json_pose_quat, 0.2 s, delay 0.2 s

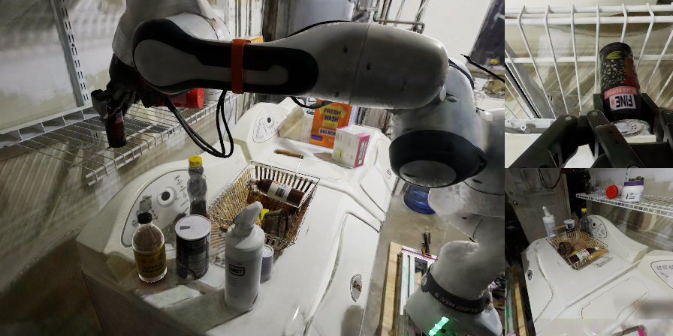R 799 211 375, 59 0 -81, 0 100 0, 40. Camera 270 648 634, 34 -78 -52, -91 -42 5
{"arm": {"position": [0.799, 0.211, 0.375], "rotation": [0.309, 0.002, 0.951, 0.001], "gripper": 0.040}}

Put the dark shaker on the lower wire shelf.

{"arm": {"position": [0.796, 0.208, 0.370], "rotation": [0.300, 0.001, 0.954, -0.001], "gripper": 0.063}}
